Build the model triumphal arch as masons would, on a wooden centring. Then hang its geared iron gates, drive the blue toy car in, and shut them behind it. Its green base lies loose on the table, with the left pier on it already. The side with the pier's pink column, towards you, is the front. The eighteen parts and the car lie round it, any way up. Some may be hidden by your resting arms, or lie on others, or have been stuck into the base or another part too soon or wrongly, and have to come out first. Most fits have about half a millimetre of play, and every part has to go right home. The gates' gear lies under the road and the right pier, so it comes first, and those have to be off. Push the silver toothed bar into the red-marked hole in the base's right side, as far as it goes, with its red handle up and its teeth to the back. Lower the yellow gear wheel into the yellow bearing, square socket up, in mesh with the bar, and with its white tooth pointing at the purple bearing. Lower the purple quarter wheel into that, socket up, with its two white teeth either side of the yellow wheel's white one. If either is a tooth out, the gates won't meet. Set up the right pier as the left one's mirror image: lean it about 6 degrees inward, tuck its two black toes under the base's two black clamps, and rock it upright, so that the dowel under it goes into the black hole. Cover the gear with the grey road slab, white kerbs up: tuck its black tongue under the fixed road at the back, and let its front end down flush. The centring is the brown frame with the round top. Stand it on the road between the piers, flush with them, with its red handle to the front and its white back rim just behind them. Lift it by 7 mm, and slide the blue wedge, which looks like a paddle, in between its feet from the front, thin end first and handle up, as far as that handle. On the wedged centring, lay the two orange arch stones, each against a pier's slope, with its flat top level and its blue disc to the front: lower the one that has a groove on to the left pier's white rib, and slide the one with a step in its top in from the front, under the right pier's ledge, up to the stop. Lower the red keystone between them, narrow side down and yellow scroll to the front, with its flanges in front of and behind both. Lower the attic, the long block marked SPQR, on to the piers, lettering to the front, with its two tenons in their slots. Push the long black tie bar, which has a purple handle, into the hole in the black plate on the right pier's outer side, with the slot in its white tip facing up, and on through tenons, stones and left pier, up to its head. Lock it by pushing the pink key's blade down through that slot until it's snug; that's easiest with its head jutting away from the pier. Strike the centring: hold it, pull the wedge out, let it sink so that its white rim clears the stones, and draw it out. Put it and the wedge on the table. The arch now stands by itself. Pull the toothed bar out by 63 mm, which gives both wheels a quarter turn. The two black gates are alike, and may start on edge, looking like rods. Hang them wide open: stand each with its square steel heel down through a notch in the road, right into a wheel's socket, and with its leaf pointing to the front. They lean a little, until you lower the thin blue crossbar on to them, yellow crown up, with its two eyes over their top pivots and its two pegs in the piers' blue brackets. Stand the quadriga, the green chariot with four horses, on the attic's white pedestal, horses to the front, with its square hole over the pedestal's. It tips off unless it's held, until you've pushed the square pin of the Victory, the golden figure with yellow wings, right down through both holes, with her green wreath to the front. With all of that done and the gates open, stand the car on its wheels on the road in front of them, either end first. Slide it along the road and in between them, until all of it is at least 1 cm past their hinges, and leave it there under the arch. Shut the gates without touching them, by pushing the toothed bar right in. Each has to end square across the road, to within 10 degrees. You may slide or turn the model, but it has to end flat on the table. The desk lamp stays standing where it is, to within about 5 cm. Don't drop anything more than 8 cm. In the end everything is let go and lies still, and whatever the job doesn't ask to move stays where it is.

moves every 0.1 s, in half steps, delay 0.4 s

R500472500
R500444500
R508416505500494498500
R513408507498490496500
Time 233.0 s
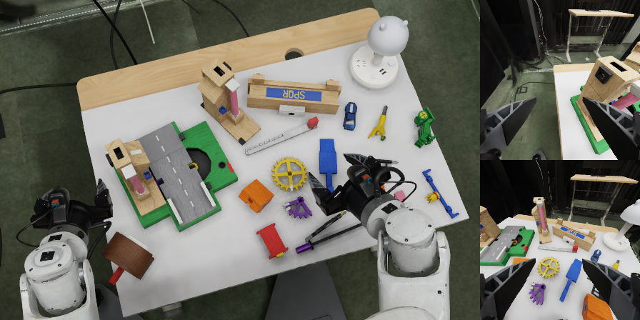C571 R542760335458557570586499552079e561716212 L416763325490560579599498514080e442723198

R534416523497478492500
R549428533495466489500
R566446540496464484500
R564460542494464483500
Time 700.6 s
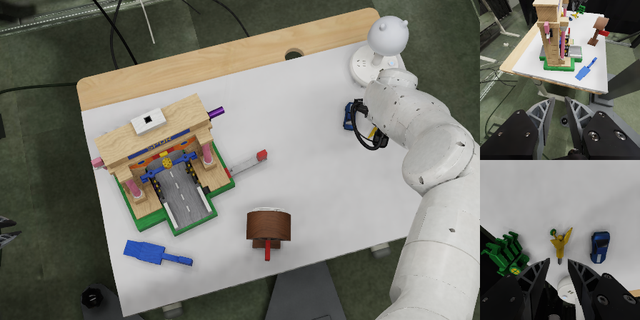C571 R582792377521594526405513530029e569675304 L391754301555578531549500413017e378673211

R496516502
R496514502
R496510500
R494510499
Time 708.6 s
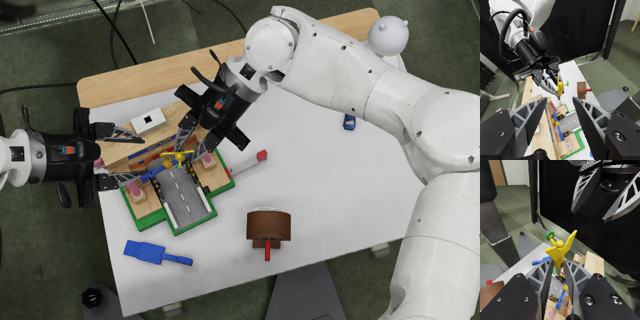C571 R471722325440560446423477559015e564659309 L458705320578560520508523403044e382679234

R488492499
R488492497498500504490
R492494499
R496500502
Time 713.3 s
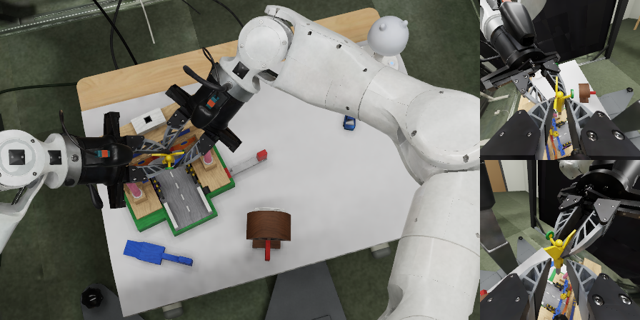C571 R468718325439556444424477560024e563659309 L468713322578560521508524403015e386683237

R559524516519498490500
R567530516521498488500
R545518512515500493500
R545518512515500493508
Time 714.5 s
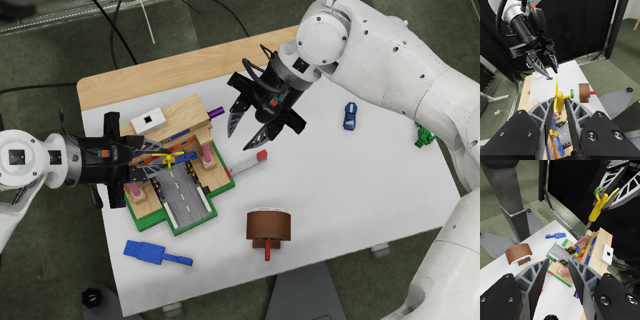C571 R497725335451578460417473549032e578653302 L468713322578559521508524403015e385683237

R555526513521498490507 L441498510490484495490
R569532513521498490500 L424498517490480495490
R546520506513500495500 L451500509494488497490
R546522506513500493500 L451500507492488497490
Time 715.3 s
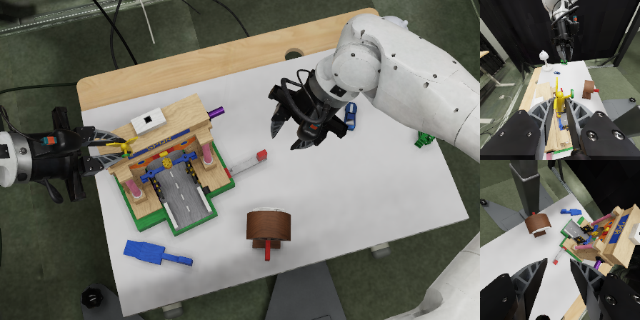C571 R518736340463591480412473539038e590653294 L449711326577557529526514404015e382680231

R555528511519496490507 L439496512490484495490
R568534508519498490500 L424494515490480495490
R546522502513500493500 L449496509494486497490
R546524502513500493500 L480498504
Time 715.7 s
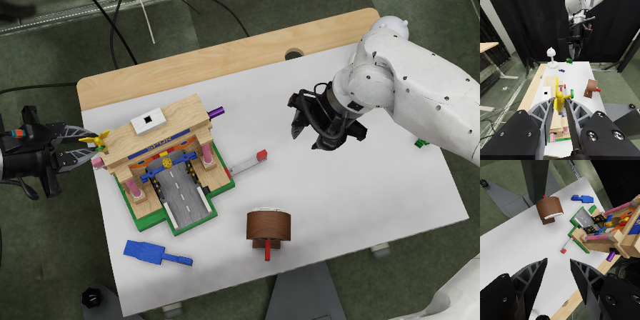C571 R529741343470595493409474532041e595654288 L437711329576556533536506407015e381678228

R555530509519498492500
R570538507519498490500
R546524500513500493500
R546524502513500493505e517512471
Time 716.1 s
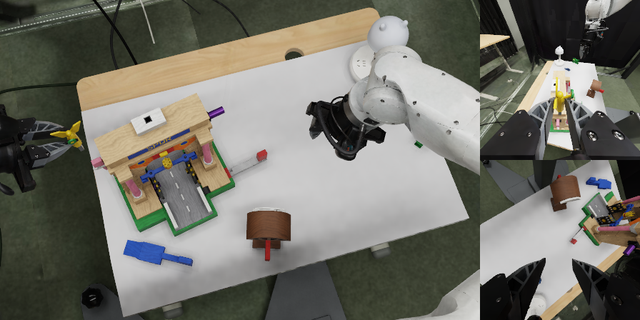C571 R540747345477597504407476527045e600655283 L428710331574556538545501411015e380677227

R555528509519496492505
R572544499517498488500
R549530495511500493500
R544524500513500493500
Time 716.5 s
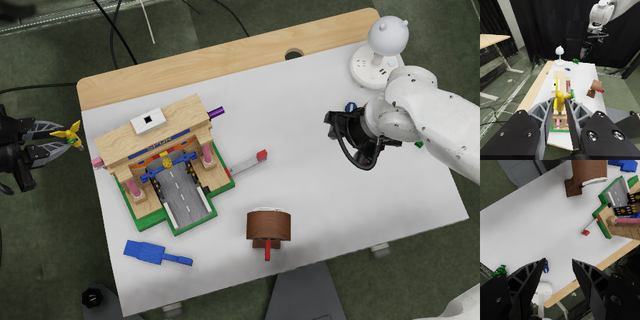C571 R550751348482597517405479522047e603656277 L427710331574556538545501411015e380677227

R555528509519498492500
R568538504519498490500
R548526501511500493500
R548526499511498491500
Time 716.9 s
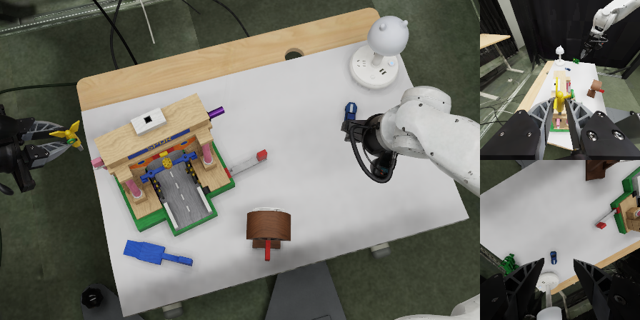C571 R560757349488596527403483519049e606657273 L427710331573556538545501411015e380677227

R557528509519496490500
R572538505519498488500
R548526501513500493500
R546526500513498493500
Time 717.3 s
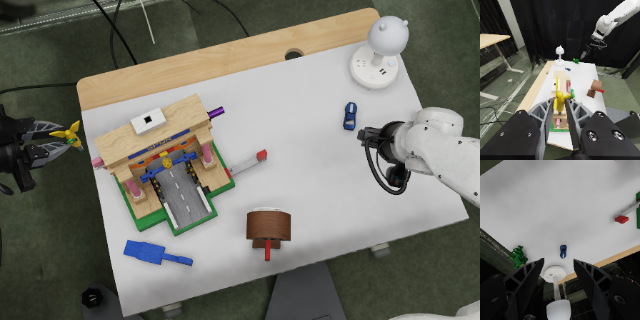C571 R570762351493592538402486515049e607658270 L427710331573556538545501411015e380677227

R558528507519496490500
R570538503519496488500
R542528500511498493500
R542528500511498491500
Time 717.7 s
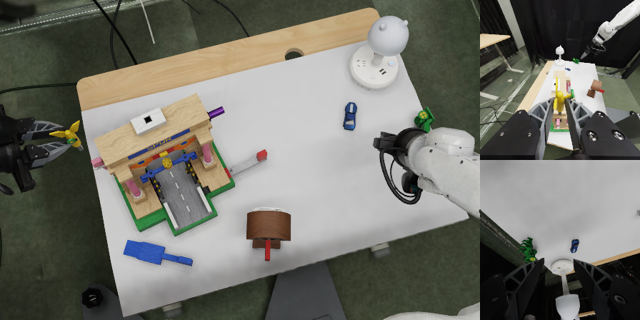C571 R580767353498587549401491511049e608658269 L427710331573556538545501411015e380677227

R545528510517496492500
R552534503513496491500
R540528502511496491500
R520518500507498495500
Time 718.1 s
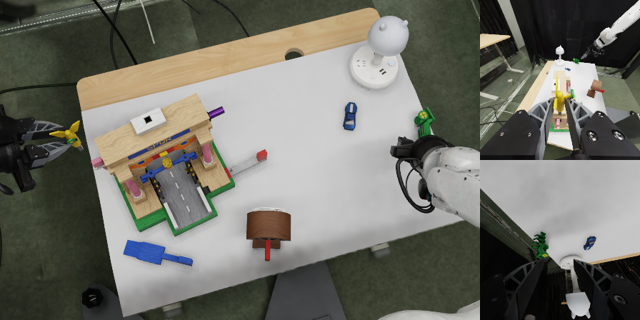C571 R592772355503580560400496509049e607660269 L427710331573556538545501411015e380677227

R510520503502498498500e496518504
R507518511502498498500e493522505
R512528497
R508524497500498498500
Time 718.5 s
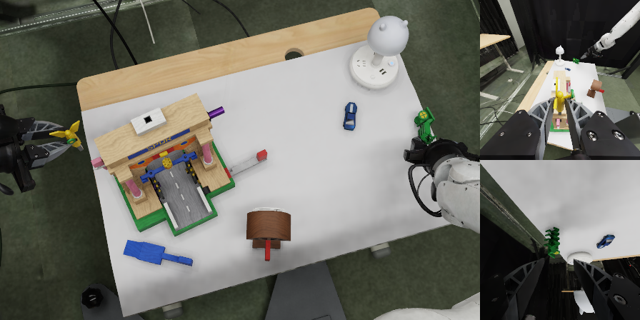C571 R601777357506573568400502507049e605663272 L427710331573556538545501411015e380677227

R503512508
R503512506
R504510504502498500500
R504510504
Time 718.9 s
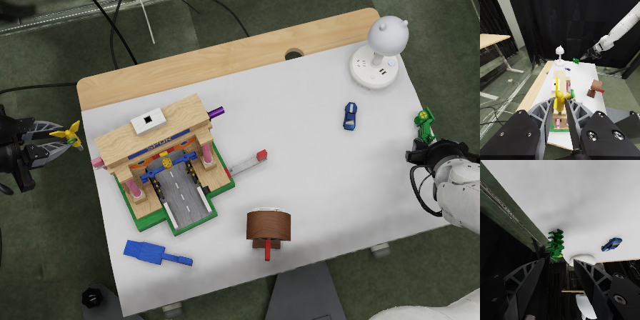C571 R603780359507572569400503507049e604666274 L427710331573556538545501411015e380677227

R504512504
R502508504
hold
hold
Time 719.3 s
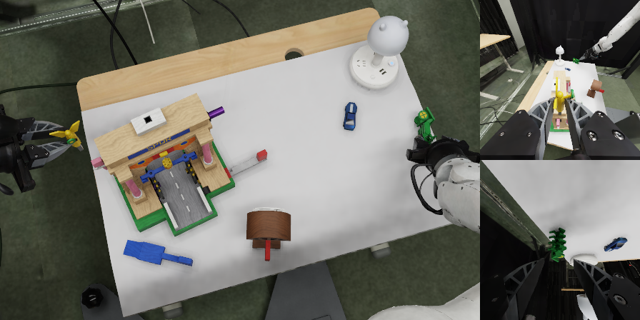C571 R604781361506571570400503506049e603668276 L427710331573556538545501411015e380677227

hold
hold
hold
hold
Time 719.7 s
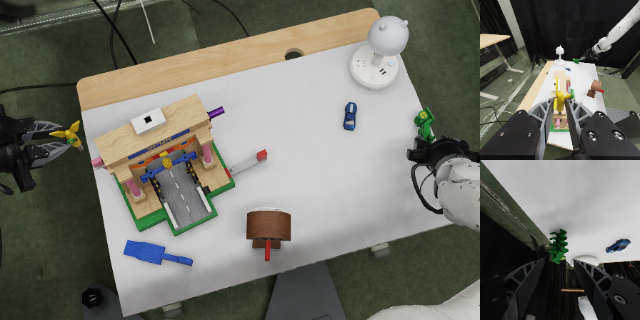C571 R605783361506571570400503506049e602670277 L427710331573556538545501411015e380677227

R499510508502500498476
R500518516504498498476
R498524520504498500486
R500524518
R497518514
R495514512
R497512510
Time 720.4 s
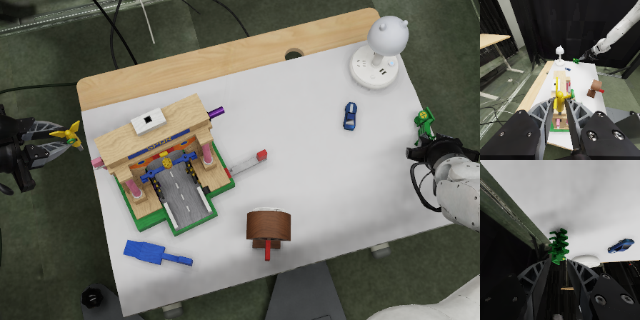C571 R605785364506569572400503506026e600672278 L427710331573556538545501411015e380677227

R499510510
R499510508
R497508506
R497508506
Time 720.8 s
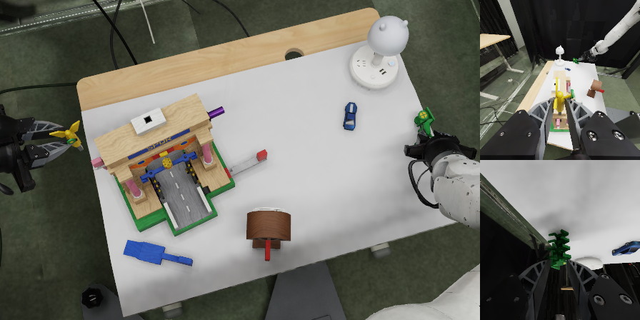C571 R605788367506569572400503505026e597676281 L427710331573556538545501411015e380677227

R499508508
R499508508
R498506504500498500474
R498502502500498500474
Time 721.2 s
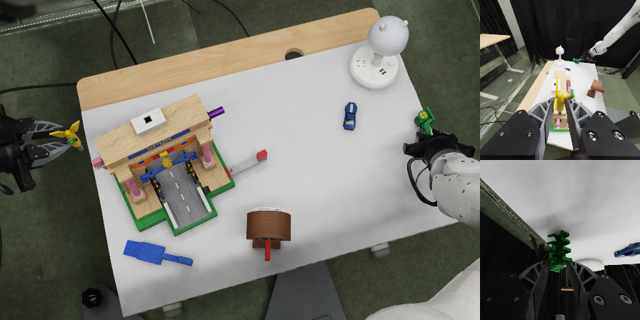C571 R605790368506569572400503505026e595678282 L427710331573556538545501411015e380677227

R500500500500500500487
R500500500500500500488
R500500500500500500488
hold
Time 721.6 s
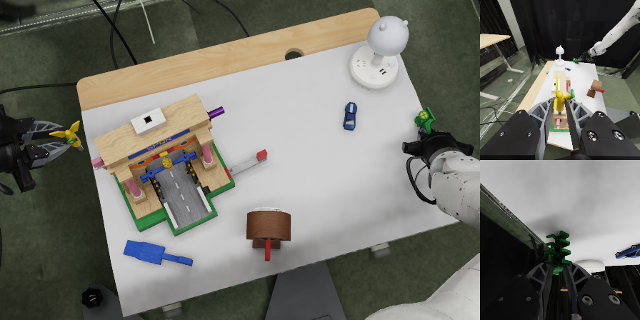C571 R605791369506569572400503505013e594679282 L427710331573556538545501411015e380677227

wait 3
R500478500
R500458500
R500440504
R496434504500502504490
R462430498497500514490
R436424496494500522490
R418422494492500525490
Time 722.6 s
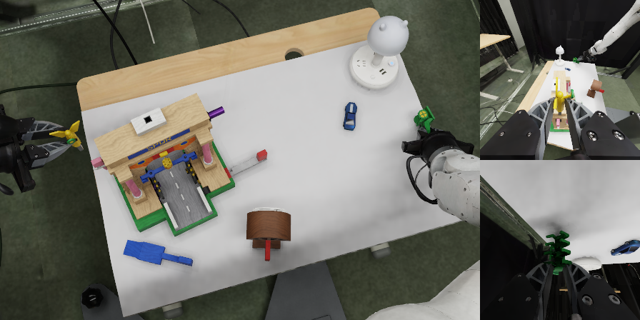C571 R604786369505569572400503504013e597675281 L427710331573556538545501411015e380677227

R418420494492502525490
R414422492491502527490
R412424492491500527490
R412426492491500527490
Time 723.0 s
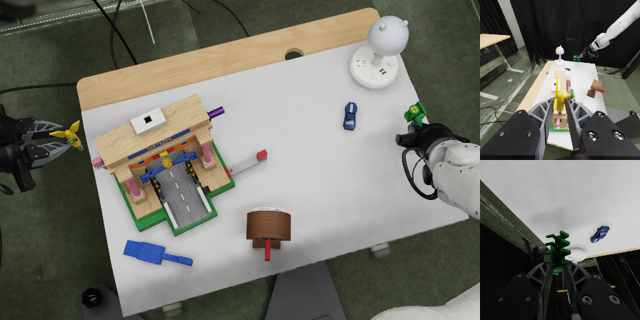C571 R593775366497574568400492503013e603666275 L427710331573556538545501411015e380677227

R410428492491500527490
R407432489489500527490
R405434489489500527490
R417444490492498523490
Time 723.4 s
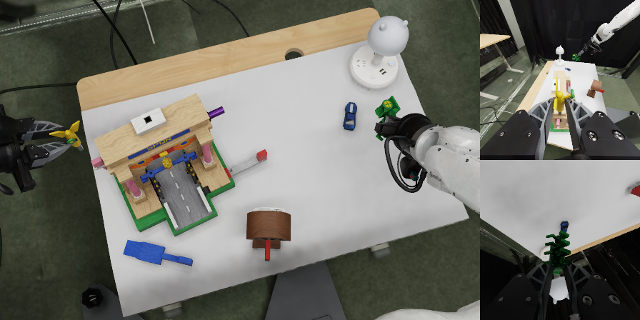C571 R574761363482577561404474505013e607659269 L427710331573556538545501411015e380677227

R431456491492498519490
R438462492492500517490
R458472498497500512490
R454476496497498512490
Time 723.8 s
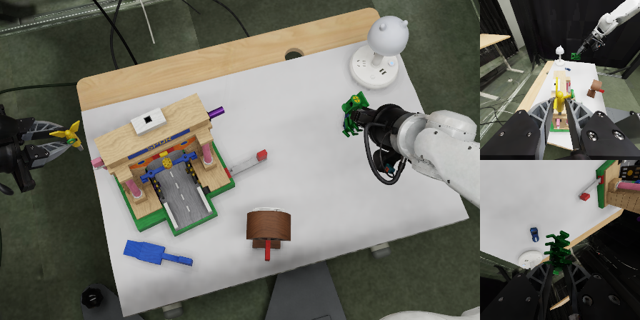C571 R555749360467577554410456508013e608657267 L427710331573556538545501411015e380677227

R443472491492498517490
R429466491492498519490
R454476496497500512490
R452478493497498512490
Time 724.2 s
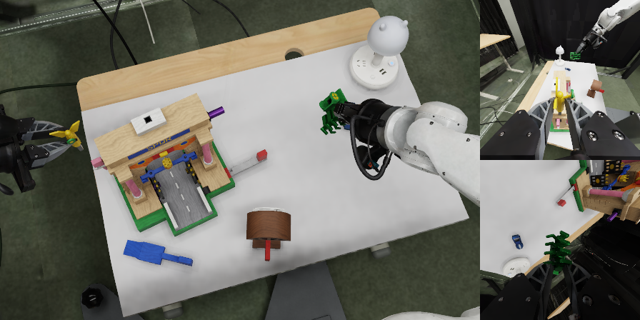C571 R544743359458576550416446511013e608657267 L427710331573556538545501411015e380677227

R441476490492498517490
R427470491492498519490
R452480493495498512490
R450482493495498512490e495516510
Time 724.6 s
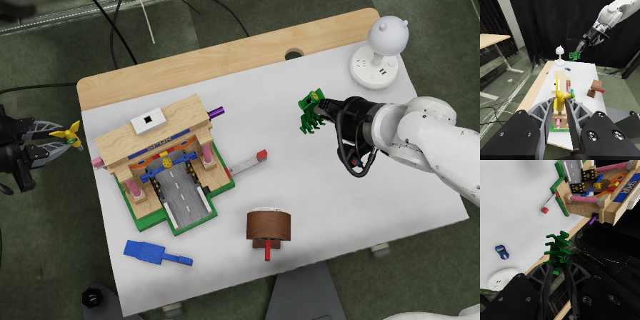C571 R534738357450573547422439513013e608657269 L427710331573556538545501411015e380677227

R438480492492498517490e493520513
R428498473486498521490
R456506476489498511490
R451488489495498514490
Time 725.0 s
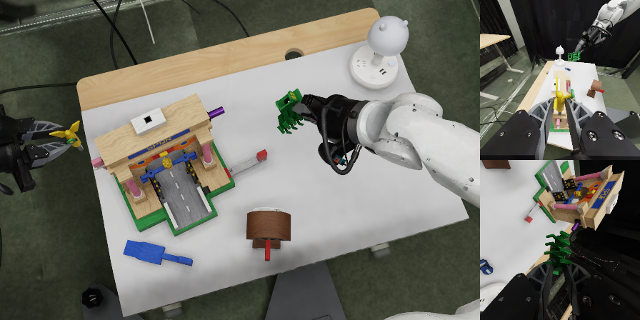C571 R523733356442569544429431515013e606658272 L427710331573556538545501411015e380677227

R437484490492498517490
R423482487492498521490
R450488493495498514490
R451492491495498514490
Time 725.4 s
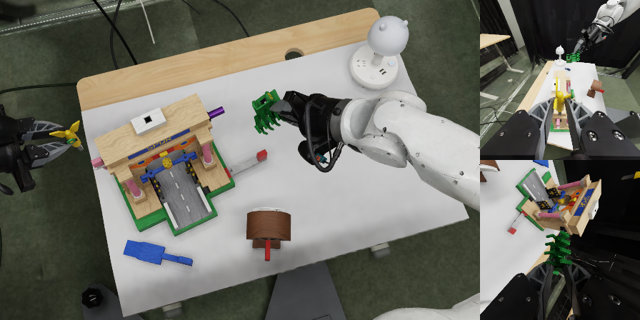C571 R512731354435565539437425519013e605661274 L427710331573556538545501411015e380677227

R436488492492500517490
R423486485490498521490
R449490491495498514490
R451494491495498514490
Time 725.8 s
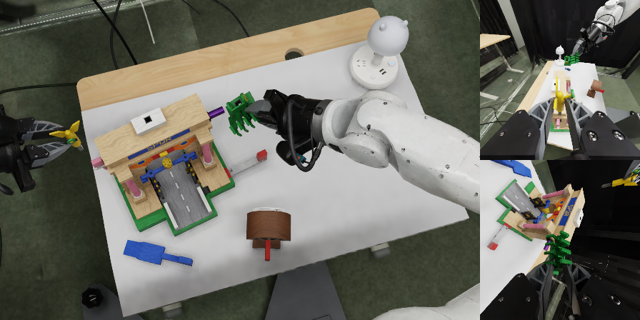C571 R500728352427559536446419523013e602663278 L427710331573556538545501411015e380677227

R437490490492500517490
R423490487490498521490
R449492489495498514490e481530514
R451496489495498514490e479534512
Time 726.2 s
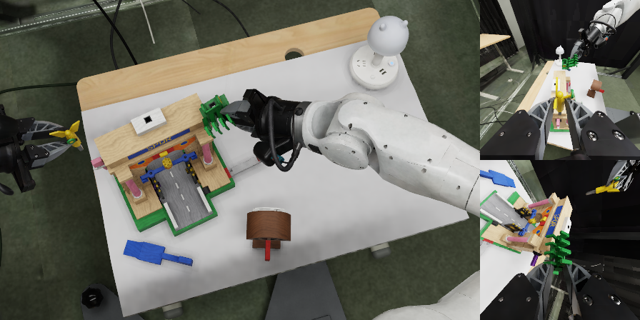C571 R488726350420551532456414527013e598667283 L427710331573556538545501411015e380677227

R439502484490498517490
R431500483488498519490
R449494491493498513490
R459500492495498510490
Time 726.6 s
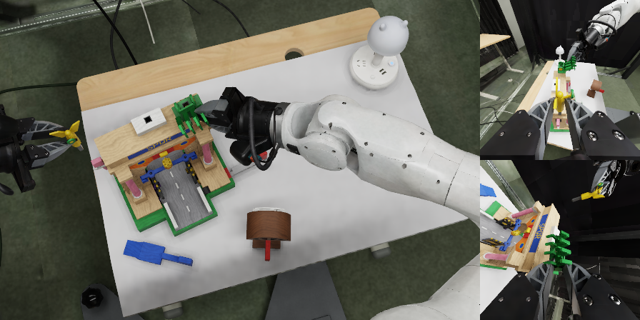C571 R477724349415543530465411530013e594671287 L427710331573556538545501411015e380677227

R465502493497500510490
R467504493495500510490
R473504493495498508490
R484502496
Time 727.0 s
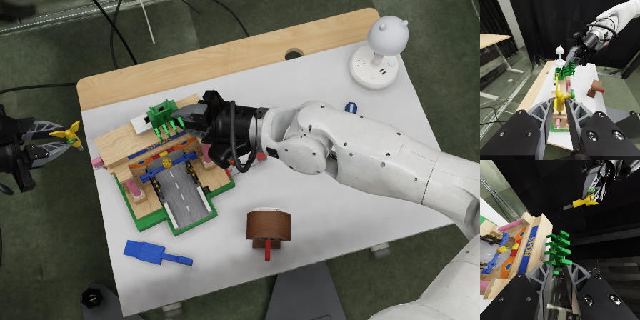C571 R467724346411536527474410536013e589677290 L427710331573556538545501411015e380677227

R492506497
R498510500
R498514498
R498512500
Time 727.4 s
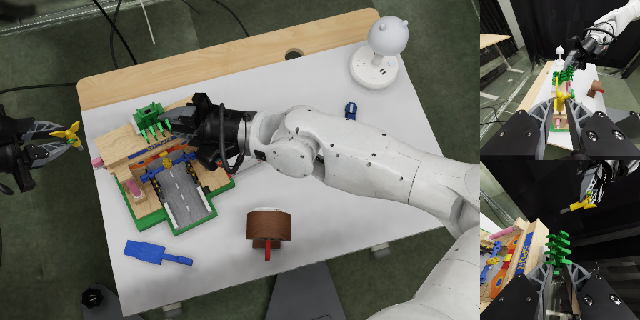C571 R461725345409532525479410538013e586679291 L427710331573556538545501411015e380677227

R496512500
R496510500e496514496
R498508498e499514494
R498508496
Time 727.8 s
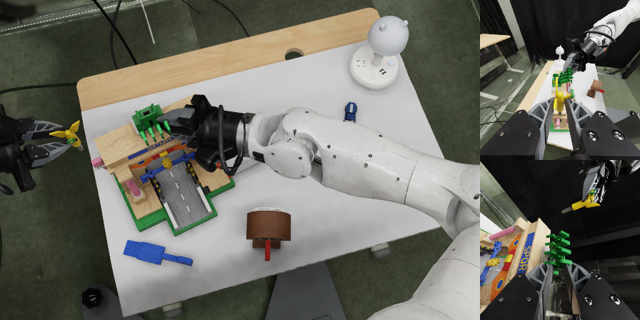C571 R461727345409532525479410538013e585681291 L427710331573556538545501411015e380677227

R500504496
hold
hold
hold
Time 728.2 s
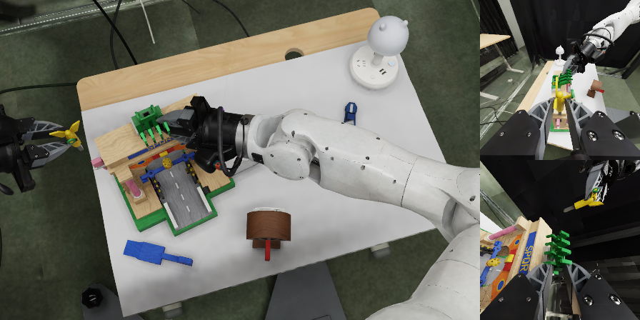C571 R460728345409531525480410538013e584682291 L427710331573556538545501411015e380677227

R498502502502500502490
R498508502
R498512502502498502490
R498510498
R498506500
hold
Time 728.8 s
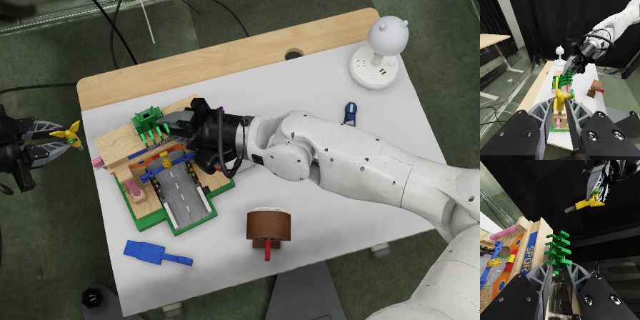C571 R460729345408531526480409537013e584683291 L427710331573556538545501411015e380677227

hold
hold
hold
hold
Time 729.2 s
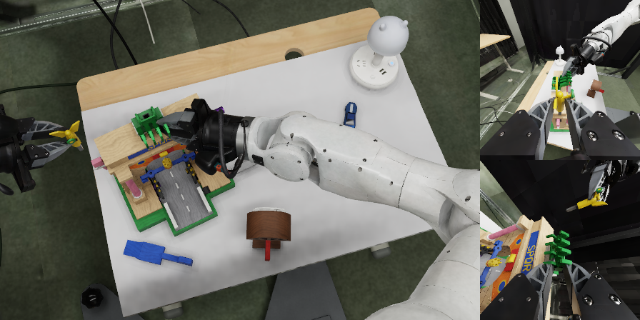C571 R460730345408530525481409536013e583684291 L427710331573556538545501411015e380677228

L523500516
L543500530
L561500540
L560500542
L562498542
L560498544
L557500540
L547500535
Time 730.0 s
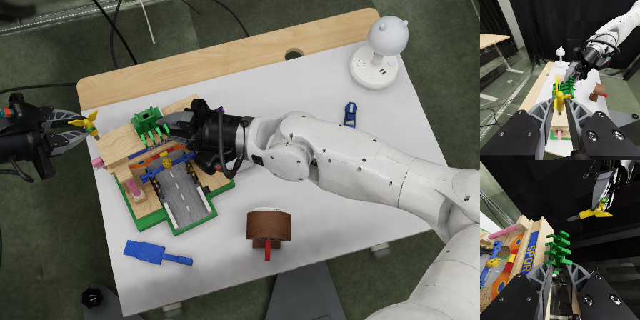C571 R460730346408529525481409536013e583684291 L436710337573556538545501411015e383679234

L528500521
L523504516
L521510516
L523512514
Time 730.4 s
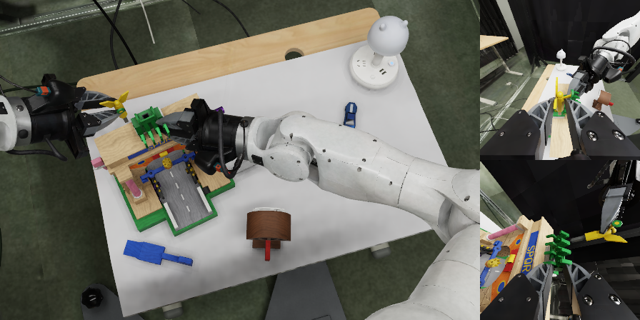C571 R460730346408529525481409536013e583684291 L448710346573556538545501411015e388682243

L515508511
L507510507
L504514504
L502516502
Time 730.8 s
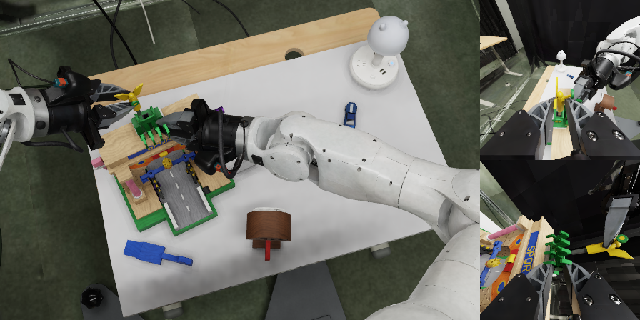C571 R460730346408529525481409536013e583684291 L453711349573556538545501411015e390683247

L502518500
L502518500
L502516500
L502510500
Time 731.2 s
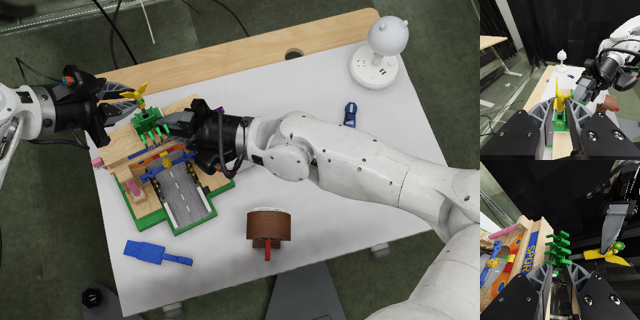C571 R460730345408529525481409536013e583684291 L454713350573556538545501411015e391684248

L502504500
hold
hold
L502506500
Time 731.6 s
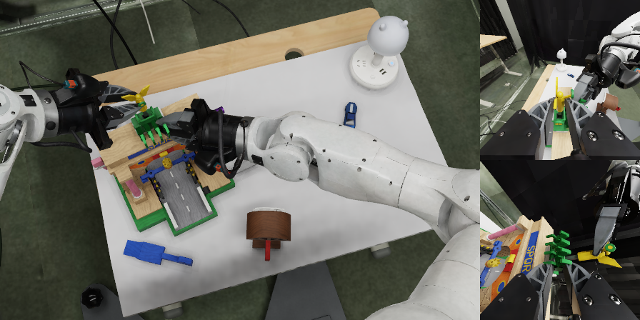C571 R460730345408529525481409536013e583684291 L454716350573556538545501411015e391684248

L500510500
L500512500
L500514500
L502514500
L500514500
L500514500
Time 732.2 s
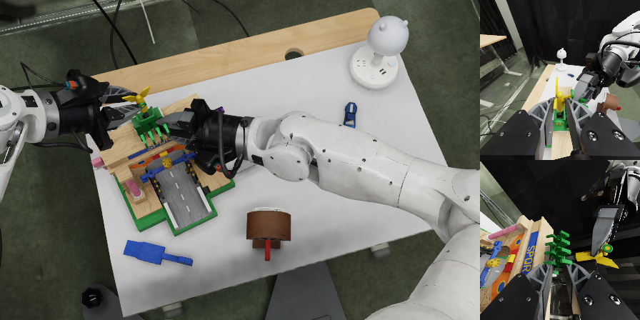C571 R460730345408529525481409536013e583684291 L454717350573556538545501411015e392685248

L502516500
L504512498
L504504498
hold
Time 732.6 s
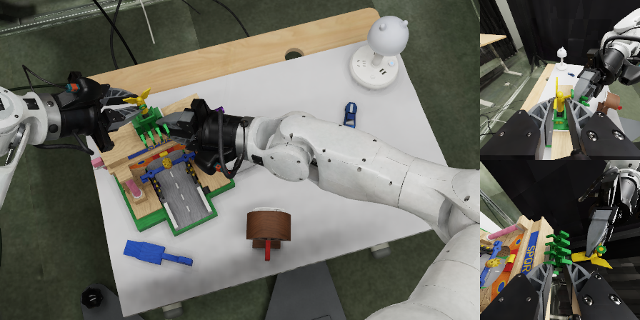C571 R460730345408529525481409536013e583684291 L453719350573556538545502411015e392685248

hold
L502506500
L502512500
L502518500
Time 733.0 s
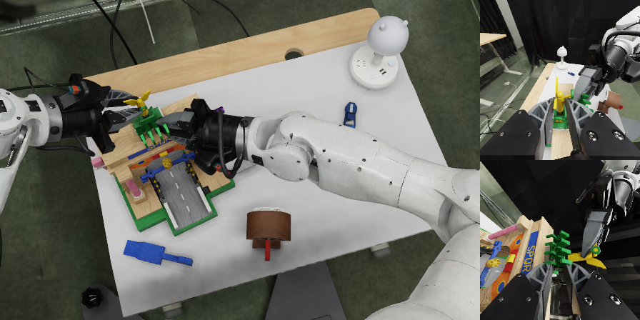C571 R460730345408529525481409536013e583684291 L453720350573556538546501411015e392686247

L502518500
L502522498
L500526498
L498526498
L498532496496498504490
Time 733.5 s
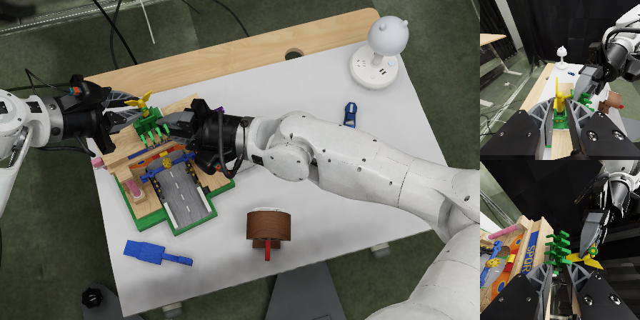C571 R460730346408529525481409536013e583684291 L454721350574556538545502411015e392686248

L496538496496498504490
L496538496496498504490
L497536494494498503490
L497536494493498505490
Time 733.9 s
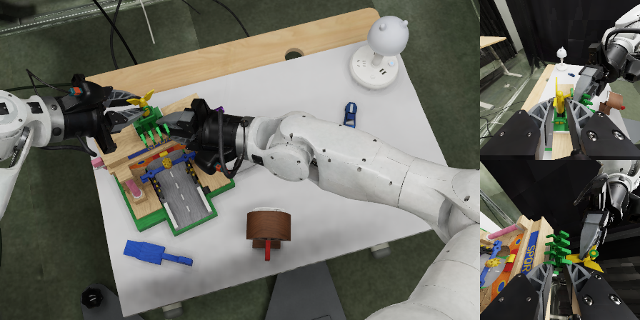C571 R460730346408529525481409536013e583684291 L454722350574554539545503411015e393687248

L497536494493498505490
L497536494493498505490
L495536493493498505490
L495536493493498505490
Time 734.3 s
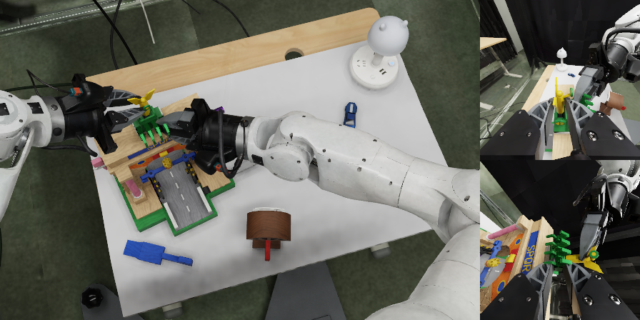C571 R460730346408529525481409536013e583684291 L454722351575554539544503410015e393687248

L497536494493498505490
L497536494493498505490
L495536493494498503490
L495536493496498504490
L495536493495498506490
L495536493493498505490
L495536493493498505490
L495528493493498505490
L495518493493498505490
L495510493493498505490
